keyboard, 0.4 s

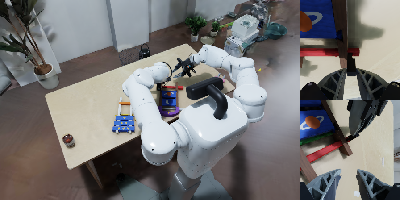R 166 1005 1022, -73 68 -4, -61 -61 50, 24. L 64 1032 971, 3 86 50, -100 1 5, 13. Camera 1099, 0 78 62, 100 0 0

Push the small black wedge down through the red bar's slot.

L> f10 x13
